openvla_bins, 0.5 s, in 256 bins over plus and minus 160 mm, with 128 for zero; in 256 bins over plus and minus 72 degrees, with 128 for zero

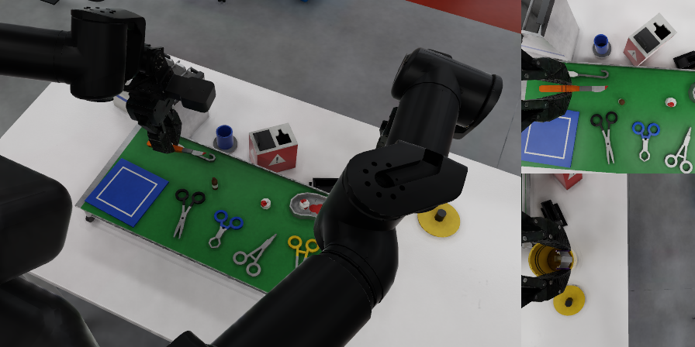R 270 -29 1058, 13 29 95, 91 35 -23, 33. L -177 -57 1083, 11 52 85, -35 82 -46, 13. Camera 1007, 0 -55 -83

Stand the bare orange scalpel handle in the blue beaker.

128 128 128 128 128 128 84 168 124 117 120 165 84 0
